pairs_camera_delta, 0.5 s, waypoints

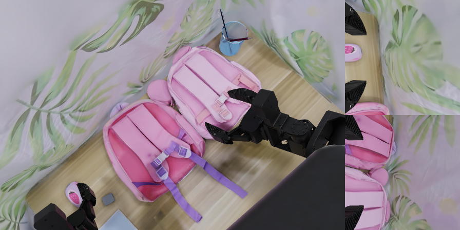R 118 -19 803, -68 -30 67, 59 -77 26, 105. L -285 221 780, -46 -36 81, 79 -59 18, 78. Camera 987, 0 -29 -96

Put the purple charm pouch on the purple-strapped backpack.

L: position x=-26 y=+36 z=+144 rotation rx=-11.3 ry=+8.3 rz=-6.5 grip=-1
